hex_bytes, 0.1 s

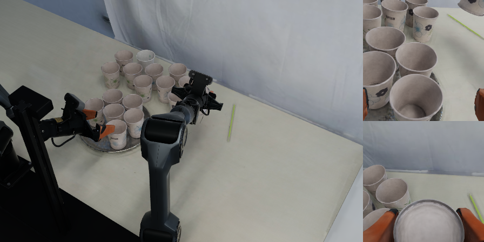R 66 1030 1111, 23 43 87, 93 16 -33, 54. L -250 1071 1017, 74 40 54, 64 -16 -75, 96. Camera 1215, 0 72 69, 100 0 0

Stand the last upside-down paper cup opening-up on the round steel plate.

7DF7CB7E984480B8D48338888398037C281D72A0A6
